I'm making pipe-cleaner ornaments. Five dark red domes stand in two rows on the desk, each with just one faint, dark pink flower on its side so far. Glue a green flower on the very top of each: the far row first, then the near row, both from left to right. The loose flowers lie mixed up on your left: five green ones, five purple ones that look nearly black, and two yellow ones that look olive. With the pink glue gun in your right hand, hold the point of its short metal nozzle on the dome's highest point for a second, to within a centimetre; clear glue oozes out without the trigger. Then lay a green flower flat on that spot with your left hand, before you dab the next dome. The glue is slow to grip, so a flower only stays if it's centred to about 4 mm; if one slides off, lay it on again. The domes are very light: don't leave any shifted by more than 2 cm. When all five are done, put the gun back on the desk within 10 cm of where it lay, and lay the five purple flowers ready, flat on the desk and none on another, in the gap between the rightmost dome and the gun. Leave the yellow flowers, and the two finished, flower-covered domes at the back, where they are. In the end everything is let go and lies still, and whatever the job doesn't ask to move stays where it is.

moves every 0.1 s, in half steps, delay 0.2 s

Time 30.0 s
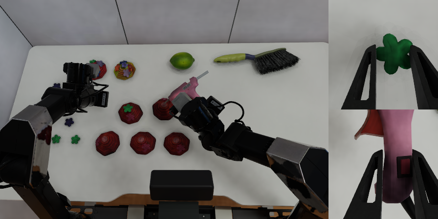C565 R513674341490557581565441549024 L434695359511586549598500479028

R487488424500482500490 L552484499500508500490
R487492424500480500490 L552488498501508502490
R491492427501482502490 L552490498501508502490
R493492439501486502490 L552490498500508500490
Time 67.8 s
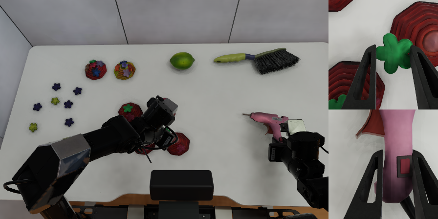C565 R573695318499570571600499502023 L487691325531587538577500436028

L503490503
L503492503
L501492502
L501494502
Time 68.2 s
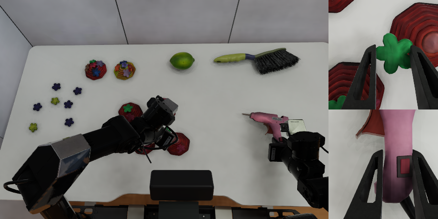C565 R573695319499570571600500502023 L488691325531587538577500436028

hold
hold
hold
L516506491500506500490
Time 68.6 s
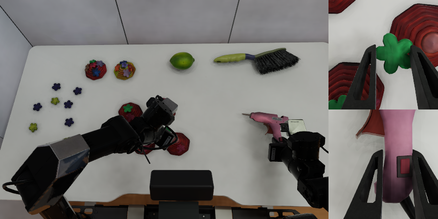C565 R573695319499570571600500502023 L488691325532587538577500436028

L533512479500512500490
L543520471500514500490
L542528469499514503490
L527530479499510503490
L511530488497504503490
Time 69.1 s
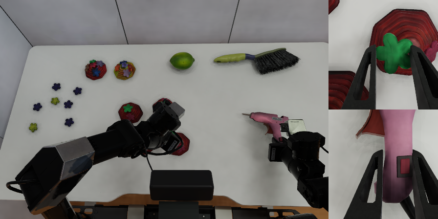C565 R573695319499570571600500502023 L495692321536586537572499431028

L501524496
L500518500
L498512501501500502515
L497508499501500502515
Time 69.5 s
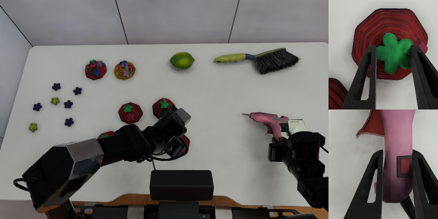C565 R573695319499570571600500502023 L496695320536586536571500429028

L497506499499500503512
hold
hold
hold
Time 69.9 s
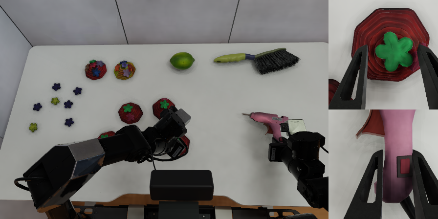C565 R573695319499570571600500502023 L496696320536586536571500429042

hold
L500484500
L500468500
L481460506501494497500
L459460509503490497500
L435468515503486497500
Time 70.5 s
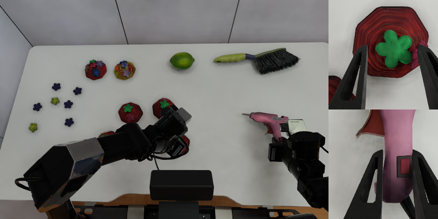C565 R573695319499570571600500502023 L496693320535587535571500430042

L425476516503484497500
L422484518503482497500
L423486517505484496500
L423488517505484496500
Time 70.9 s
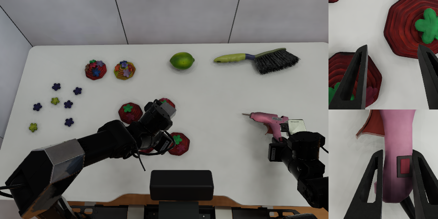C565 R573695319499570571600500502023 L483690323531587539578501437042

L423490515503484497500
L423490515503484497500
L423490515505484496500
L423490515505484496500
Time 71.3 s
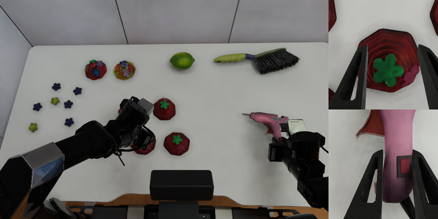C565 R573695319499570571600500502023 L469690326527586543584501445042

L423490515504484499500
L422492518504482499500
L423494517503482497500
L423496515503482497500
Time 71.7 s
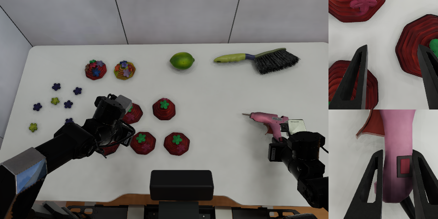C565 R573695319499570571600500502023 L454689329523585547589501454042

L423496515506484498500
L421498516504484499500
L421500516504482499500
L421504516504482499500
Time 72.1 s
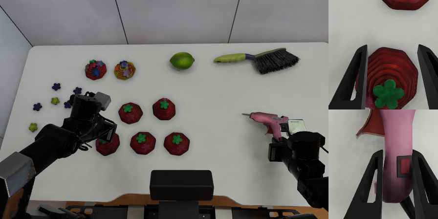C565 R573695319499570571600500502023 L440689332520584550593501463042

L423508515504482499500
L423510515502482499500
L424512513502482499500
L425516514502482499500
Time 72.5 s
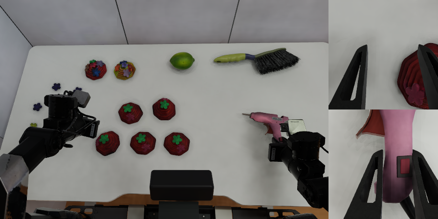C565 R573695319499570571600500502023 L426690335515583554596501473042

L429520513500484500500
L452516508497488499500
L460516505497490499500
L462514506500492500500
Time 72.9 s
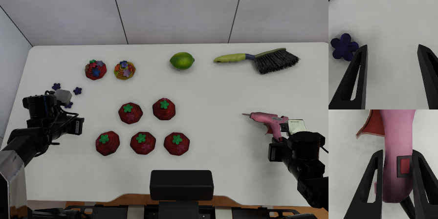C565 R573695319499570571600500502023 L413693338509582556598501482042

L462514506500490500500
L470514506499492498500
L482510504
L485512501
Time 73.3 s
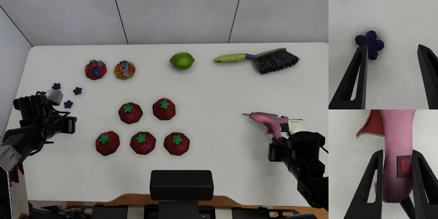C565 R573695319499570571600500502023 L407694339507582557599500487042

L487512500500498500500
L485514501
L488512502500496500500
L488514502
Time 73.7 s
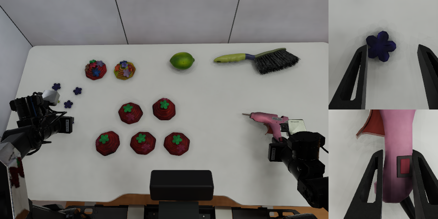C565 R573695319499570571600500502023 L405696339506582557599501488042

L488512502500496500500
L491508499
L497504499
L497502499
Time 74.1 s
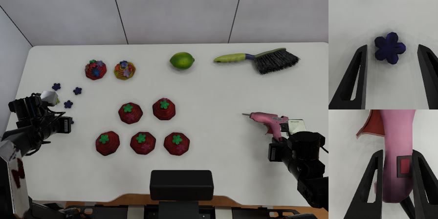C565 R573695319499570571600500502023 L403698340505582557600501490042

hold
R500518500 L499522498
R500538500 L500540500
R499546496 L501548496
R500544494 L501546496
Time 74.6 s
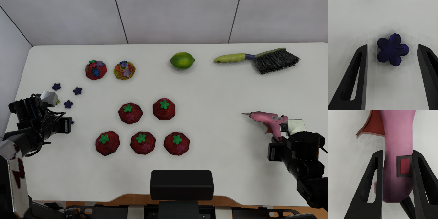C565 R573698319499569572600500502023 L402701340505581559600501491042

R499532496 L501536497
R499524498 L501528497
R499514498498500501527 L501516497497500499468
R501508497498500501527 L499508498497500499468
